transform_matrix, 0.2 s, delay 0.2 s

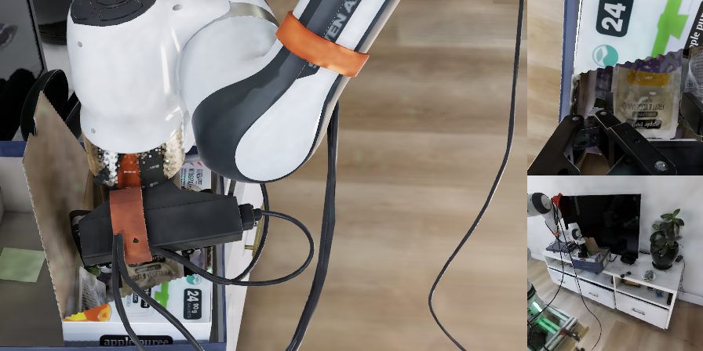R 631 200 97, 4 -11 -99, 93 36 -1, 66. Camera 432 829 747, 10 -77 -63, -99 -13 0
matrix: -0.356 0.934 0.037 0.631 0.927 0.358 -0.114 0.200 -0.119 -0.007 -0.993 0.097; gripper: 0.066

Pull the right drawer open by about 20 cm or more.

matrix: -0.351 0.936 0.041 0.634 0.929 0.353 -0.112 0.200 -0.119 -0.002 -0.993 0.102
